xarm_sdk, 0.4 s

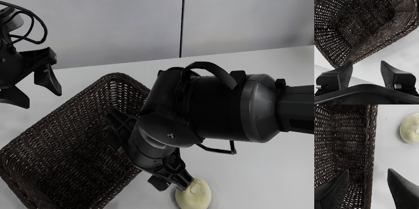R 298 -17 140, 32 15 -93, -70 -62 -34, 56. L 450 132 159, 12 -36 -92, 3 93 -36, 56. Camera 5 11 613, 64 -12 -76, -18 -98 0
right.set_servo_cartesian([297.8, -16.8, 140.4, -159.8, -5.6, -50.6])
right.set_gripper_position(480)
left.set_servo_cartesian([450.3, 131.5, 159.2, -158.7, 7.3, -179.1])
left.set_gripper_position(480)

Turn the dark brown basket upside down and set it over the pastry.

right.set_servo_cartesian([300.9, -13.8, 134.5, -160.4, -5.7, -56.1])
right.set_gripper_position(467)
left.set_servo_cartesian([454.0, 127.0, 158.6, -159.2, 7.9, -179.6])
left.set_gripper_position(472)
